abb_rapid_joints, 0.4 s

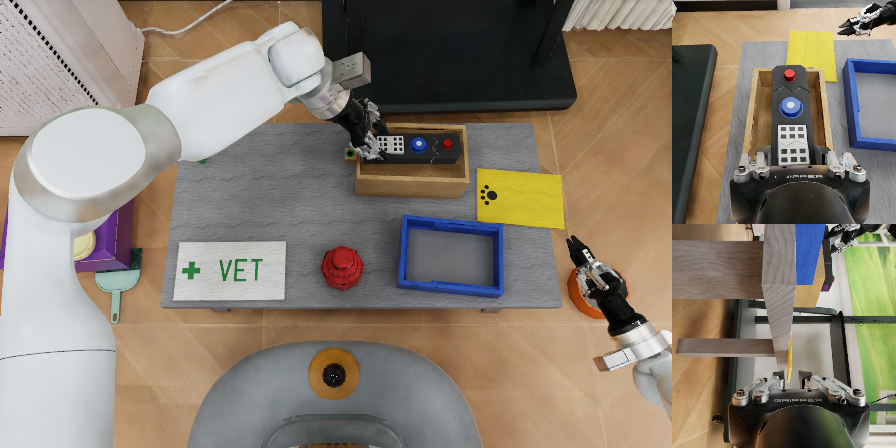R joints -53 28 -43 50 -32 21 72, 444 -482 282, 91 41 0, 0 1 100, 18. L joints -28 -83 96 -49 -73 11 50, 606 -106 388, -1 -57 -82, -100 1 0, 54. Camera 155 -4 1198, 34 0 -94, -1 -100 0
T_ROB_R: MoveAbsJ [-53.0,28.0,-42.8,50.4,-32.3,20.9,72.0], vmax, fine, tool0;
T_ROB_R: g_MoveTo 17.7;
T_ROB_L: MoveAbsJ [-28.3,-83.4,95.9,-49.0,-73.3,11.5,49.9], vmax, fine, tool0;
T_ROB_L: g_MoveTo 54.0;

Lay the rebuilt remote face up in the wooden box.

T_ROB_R: g_MoveTo 17.4;
T_ROB_L: MoveAbsJ [-26.4,-84.9,93.6,-45.0,-70.1,10.3,53.0], vmax, fine, tool0;
T_ROB_L: g_MoveTo 13.6;
